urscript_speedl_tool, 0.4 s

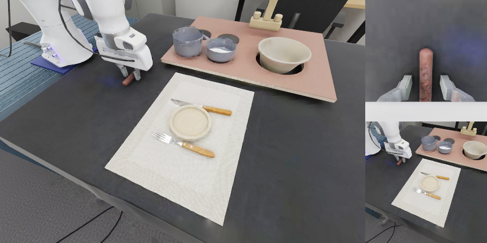R -209 372 497, 0 100 0, -92 0 39, 46. Camera 389, -2 81 59, 100 2 0

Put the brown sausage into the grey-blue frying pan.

speedl(in_tool([0.000, 0.000, -0.001, 0.01, 0.00, 0.00]), a=5)
rq_move(121)
